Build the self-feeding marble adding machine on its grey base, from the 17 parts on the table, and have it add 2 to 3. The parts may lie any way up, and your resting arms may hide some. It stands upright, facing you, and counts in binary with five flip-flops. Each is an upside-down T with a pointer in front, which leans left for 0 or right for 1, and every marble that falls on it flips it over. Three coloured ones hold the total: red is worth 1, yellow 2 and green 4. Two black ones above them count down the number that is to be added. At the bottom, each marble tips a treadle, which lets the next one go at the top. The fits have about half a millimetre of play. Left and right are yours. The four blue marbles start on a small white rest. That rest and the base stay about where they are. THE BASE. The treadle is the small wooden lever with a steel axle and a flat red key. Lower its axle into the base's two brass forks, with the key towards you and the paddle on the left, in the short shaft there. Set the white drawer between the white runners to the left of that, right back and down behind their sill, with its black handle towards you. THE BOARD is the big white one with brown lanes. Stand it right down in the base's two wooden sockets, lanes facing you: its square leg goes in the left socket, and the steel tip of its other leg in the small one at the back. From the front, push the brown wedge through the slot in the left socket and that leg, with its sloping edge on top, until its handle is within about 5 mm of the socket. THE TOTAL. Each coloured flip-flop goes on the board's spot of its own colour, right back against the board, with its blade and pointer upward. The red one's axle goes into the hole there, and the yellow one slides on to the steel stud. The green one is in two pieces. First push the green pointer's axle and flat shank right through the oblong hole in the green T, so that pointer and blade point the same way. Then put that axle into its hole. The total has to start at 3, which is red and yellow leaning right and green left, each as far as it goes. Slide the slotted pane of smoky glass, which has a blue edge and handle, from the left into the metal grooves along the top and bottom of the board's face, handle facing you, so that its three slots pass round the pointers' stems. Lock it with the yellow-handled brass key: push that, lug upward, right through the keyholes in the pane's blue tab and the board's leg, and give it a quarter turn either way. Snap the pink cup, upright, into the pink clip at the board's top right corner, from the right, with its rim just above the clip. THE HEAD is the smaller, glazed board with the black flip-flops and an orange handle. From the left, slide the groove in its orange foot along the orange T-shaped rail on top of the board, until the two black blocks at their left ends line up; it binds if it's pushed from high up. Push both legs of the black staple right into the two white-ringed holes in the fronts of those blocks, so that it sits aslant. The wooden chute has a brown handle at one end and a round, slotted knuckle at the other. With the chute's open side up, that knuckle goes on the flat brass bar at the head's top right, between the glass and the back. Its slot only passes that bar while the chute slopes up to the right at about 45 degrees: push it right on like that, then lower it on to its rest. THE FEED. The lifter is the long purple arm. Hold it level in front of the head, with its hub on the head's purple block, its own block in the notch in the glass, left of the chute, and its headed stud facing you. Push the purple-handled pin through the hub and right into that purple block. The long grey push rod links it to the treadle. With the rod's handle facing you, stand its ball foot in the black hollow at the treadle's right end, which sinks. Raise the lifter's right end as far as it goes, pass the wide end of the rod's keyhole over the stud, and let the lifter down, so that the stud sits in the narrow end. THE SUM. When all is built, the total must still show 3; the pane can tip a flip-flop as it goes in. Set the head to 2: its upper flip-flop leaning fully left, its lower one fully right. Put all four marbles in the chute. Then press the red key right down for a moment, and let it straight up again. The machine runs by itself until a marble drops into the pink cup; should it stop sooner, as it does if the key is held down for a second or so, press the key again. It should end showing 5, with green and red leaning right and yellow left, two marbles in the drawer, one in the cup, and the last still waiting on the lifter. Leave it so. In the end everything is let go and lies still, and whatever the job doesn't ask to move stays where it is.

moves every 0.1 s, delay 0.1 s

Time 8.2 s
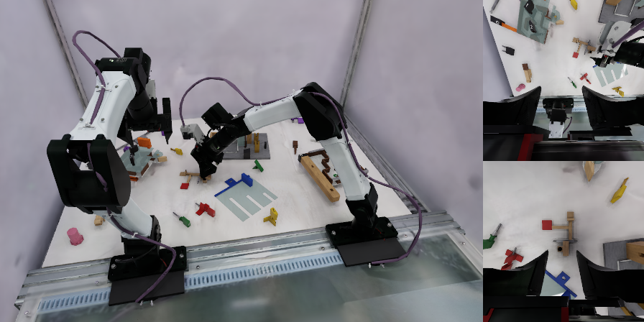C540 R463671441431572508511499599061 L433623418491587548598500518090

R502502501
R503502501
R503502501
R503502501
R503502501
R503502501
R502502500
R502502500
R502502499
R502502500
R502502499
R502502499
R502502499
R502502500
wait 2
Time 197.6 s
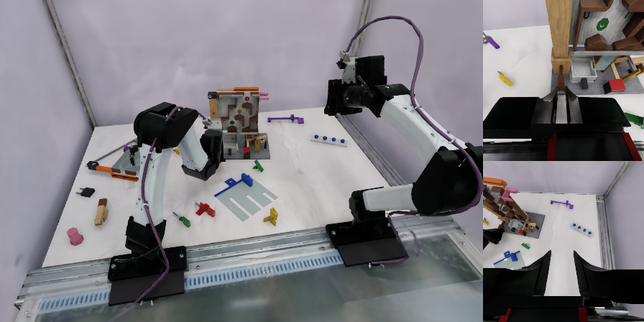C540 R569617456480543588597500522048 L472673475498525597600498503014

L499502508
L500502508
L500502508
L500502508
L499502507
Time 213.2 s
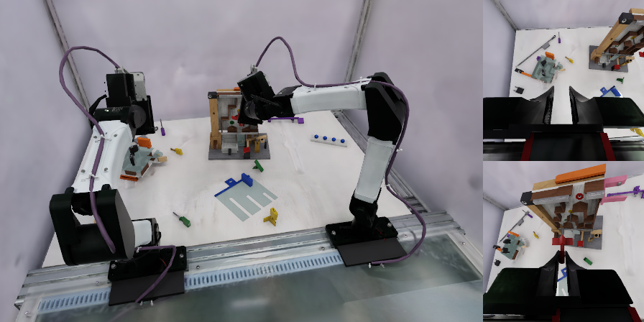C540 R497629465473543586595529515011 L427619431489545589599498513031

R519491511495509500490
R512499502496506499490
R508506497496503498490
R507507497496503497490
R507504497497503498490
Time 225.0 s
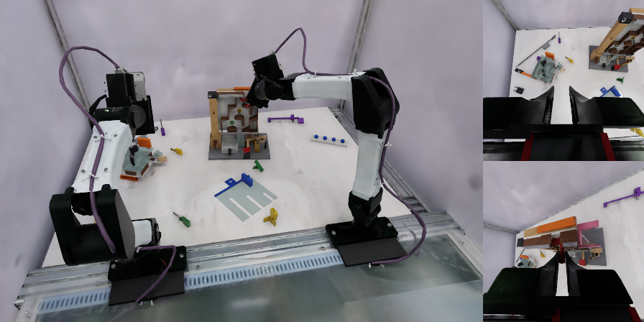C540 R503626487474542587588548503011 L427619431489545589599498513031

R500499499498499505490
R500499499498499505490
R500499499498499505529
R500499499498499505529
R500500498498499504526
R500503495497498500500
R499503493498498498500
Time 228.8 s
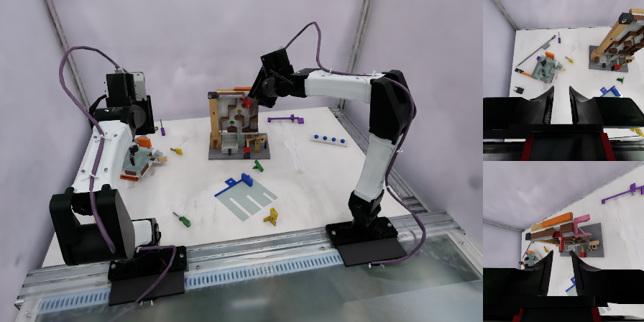C540 R508620480472543586585552502039 L427619431489545589599498513031

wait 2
R514494497501499498500 L506507497498503504500
R528491493501497496500 L512514493495507507500
R534489491501497494500 L514518491494508509500
R543483486503496493500 L517521490493511511510
R546479482504496493500 L516521489493512512510
R548483478503495491500 L517520490493513513507
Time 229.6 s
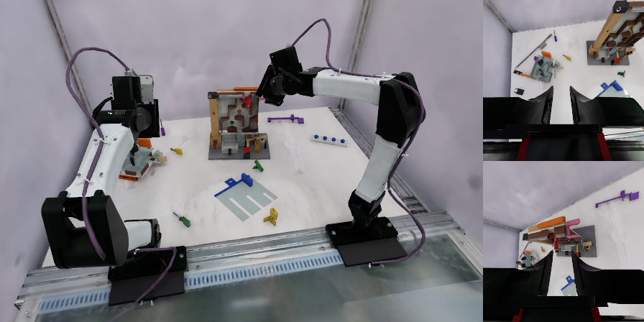C540 R517616478472541587587549505039 L432621429494547588600505504040

R536491482501495492500 L511516492495509510500
R535495481501495491500 L512516492495510511500
R536500479501494490500 L512517491495510511500
R544503475500495489500 L516518490494513513500
R548498472502495489500 L517519489494514513500
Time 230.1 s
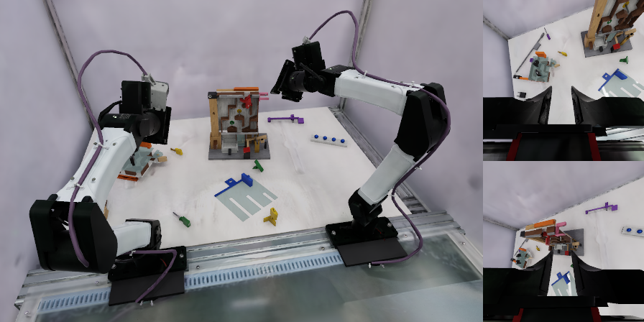C540 R529611474473539588590543509039 L437624427500549587599515492041

R546494470503495490500 L517518489494514514500
R544498468503494489500 L516519489494514514500
R542505467502494487500 L517520489493514515500
R541510466502494486500 L515521489493513515500
R539512465502493486500 L515522490493513515500
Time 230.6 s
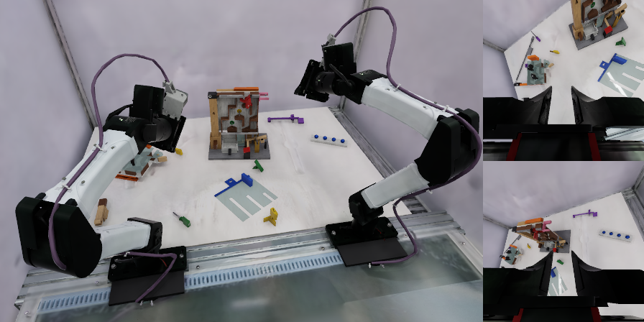C540 R547607465476534591593534512039 L445627424509552585593527473041

R537514464502493486500 L515523490493513516500
R536516463503494485500 L515523490493513516500
R533518463502493485500 L515522490493514516500
R531522462503493484500 L514521489493514516500
R529523462503494483500 L514519489494514516500
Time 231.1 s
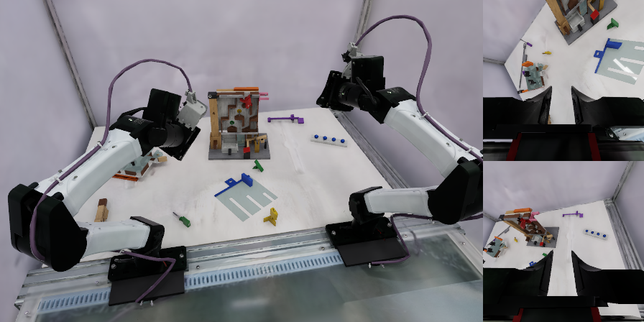C540 R563609451478529593597519517039 L454631421517558579580539455041

R524525464502493484500 L514517490495513515500
R520521468503494485500 L518513490496515516500
R519517472505496486500 L521508491497516517500
R510517481502495489500 L524510490496519518500
R503515488499495492500 L524509490497519519500
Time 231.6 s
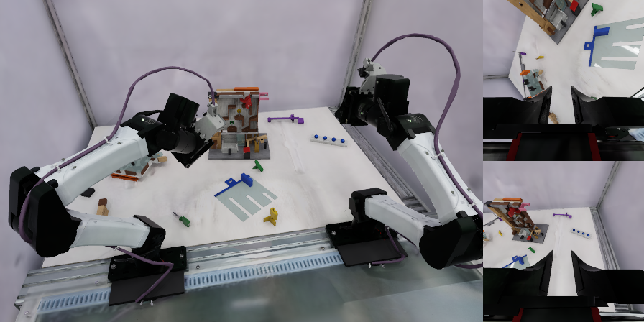C540 R572611440481521596598505518039 L462635418522565573564547439041

R499512495497496495500 L524509489497519519500
R497512497496496497500 L524510488497520519500
R497511497496497497500 L524511489497520519500
R497511497497497498500 L523511489497520520500
R497510498497497498500 L524511489497520520500
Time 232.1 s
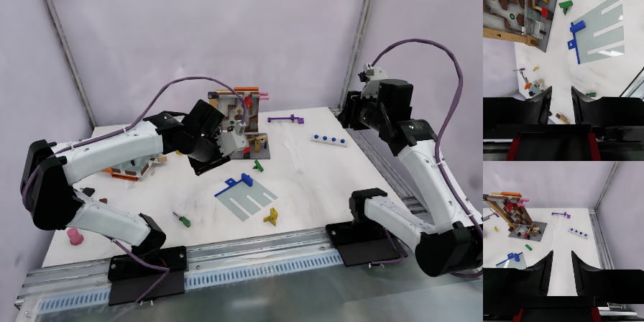C540 R573613439481521596598500520039 L474640413526574562533554422041

R498508498498498499500 L524511488497520520500
R499502499 L524511488497520519500
L524511487496521519500
R501498500 L525512486495522519500
R500498500 L527514484494523519500
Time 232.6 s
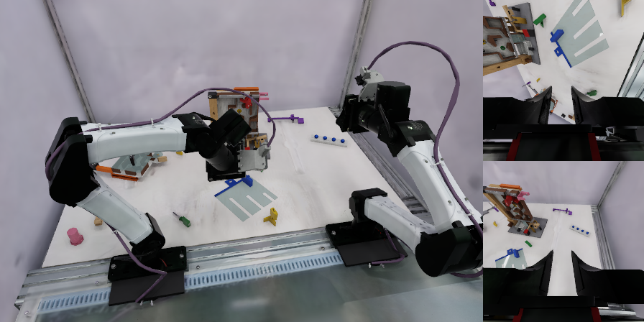C540 R572615438478524595597499523039 L485644409525581553504554416041

R501498500 L526515483494523519500
R501498500 L526516482493523519500
R502498500 L525515482494523519500
L524515483494523519500
L523515482494523519500
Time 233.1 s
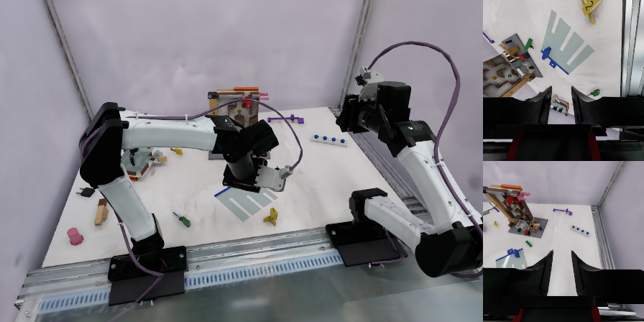C540 R572615438478524595597499523039 L498650405519589542468546417041

L522515482494523520500
L522515482494524521500
L521516482493524521500
L519516482493524522500
L518516482493523522500
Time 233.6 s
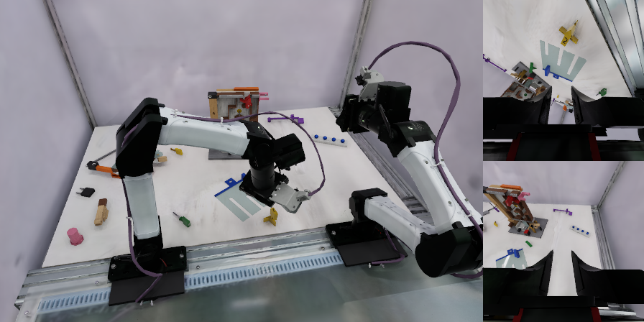C540 R572615438478524595597499523039 L509655401512593534443534425041

L516515481493523522500
L513515482493522521500
L506512484494518518500
L502510486495516517500
L500508487495513515500
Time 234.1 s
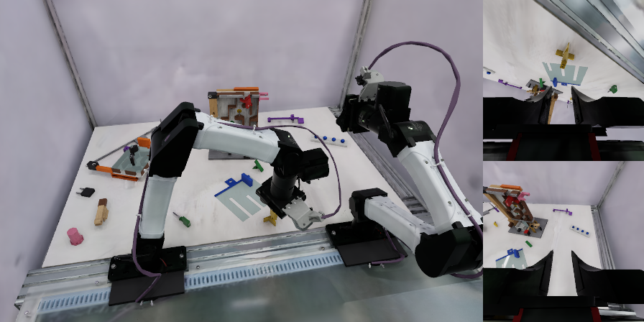C540 R572615438478524595597499523039 L519660397502596528422518441041

L500507488495512514500
L498508488496511513500
L495507489496510513500
L495506490497509512500
L497505492497509512500
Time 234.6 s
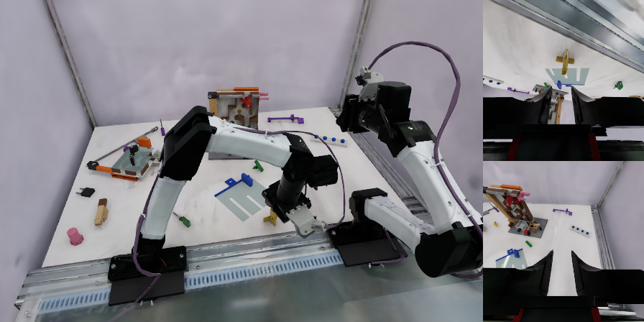C540 R572615438478524595597499523039 L523661395497596526415511448041

L498505492497508511500
L495504493497507510500
L491504493498505509500
L489503493498504509500
L489503493498503508500
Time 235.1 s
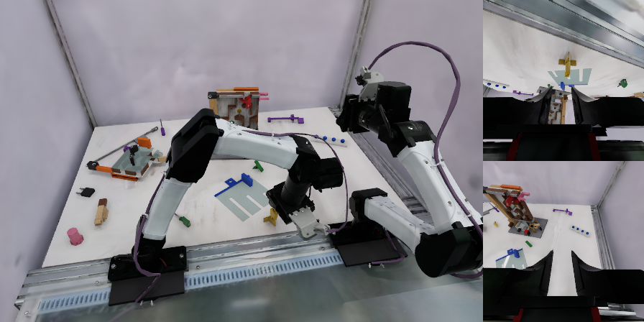C540 R572615438478524595597499523039 L525662395496596526413509452041

L489503493498503508500
L490503493498503508500
L491502494498503507500
L493502496498502505500
L495500498499501503500
